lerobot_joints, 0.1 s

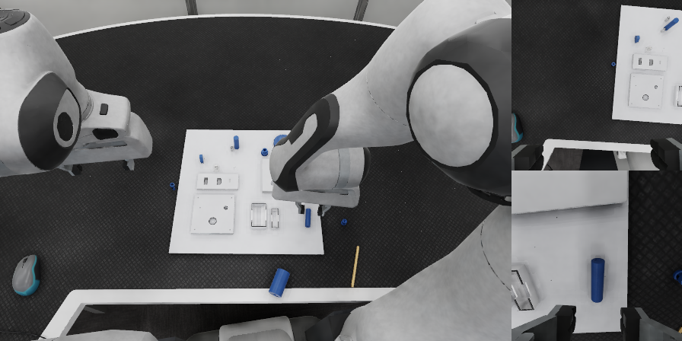R joints 6 9 6 -158 16 146 57, 298 -171 61, -36 9 -93, -26 -97 1, 34. L joints -1 -38 -1 -158 -1 119 46, 330 240 311, -2 0 -100, -3 -100 0, 78. Camera -11 13 809, 51 -8 -86, -14 -99 0
{"right_j1.pos": 5.8, "right_j2.pos": 9.1, "right_j3.pos": 6.1, "right_j4.pos": -158.0, "right_j5.pos": 15.7, "right_j6.pos": 146.4, "right_j7.pos": 57.4, "right_grip.pos": 43, "left_j1.pos": -1.0, "left_j2.pos": -37.8, "left_j3.pos": -0.7, "left_j4.pos": -158.1, "left_j5.pos": -0.6, "left_j6.pos": 119.3, "left_j7.pos": 45.5, "left_grip.pos": 100}

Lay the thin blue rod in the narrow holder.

{"right_j1.pos": 5.8, "right_j2.pos": 9.1, "right_j3.pos": 6.1, "right_j4.pos": -157.9, "right_j5.pos": 15.7, "right_j6.pos": 146.5, "right_j7.pos": 57.5, "right_grip.pos": 45, "left_j1.pos": -1.0, "left_j2.pos": -37.8, "left_j3.pos": -0.7, "left_j4.pos": -158.1, "left_j5.pos": -0.6, "left_j6.pos": 119.3, "left_j7.pos": 45.5, "left_grip.pos": 100}
